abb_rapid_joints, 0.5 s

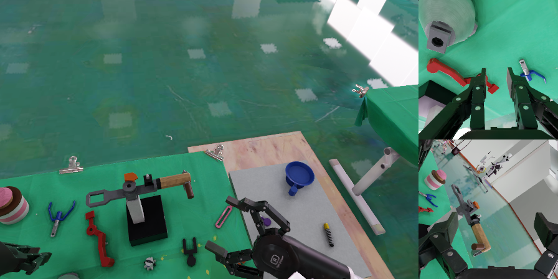R joints 33 -51 -21 33 -21 -89 -99, 404 -132 308, 60 80 8, 46 -41 79, 96. L joints -93 46 94 -78 -73 -48 -97, 477 252 104, 31 -15 -94, 53 85 4, 27. Camera 220 -48 763, 63 -19 -75, -20 -98 7
T_ROB_R: MoveAbsJ [32.6,-51.0,-20.9,33.0,-21.4,-88.7,-98.6], vmax, fine, tool0;
T_ROB_R: g_MoveTo 95.6;
T_ROB_L: MoveAbsJ [-92.7,46.0,94.1,-77.9,-72.5,-47.9,-96.6], vmax, fine, tool0;
T_ROB_L: g_MoveTo 27.0;

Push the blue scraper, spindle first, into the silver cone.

T_ROB_R: g_MoveTo 96.2;
T_ROB_L: MoveAbsJ [-84.5,49.5,87.5,-71.6,-56.2,-41.6,-120.8], vmax, fine, tool0;
T_ROB_L: g_MoveTo 26.3;
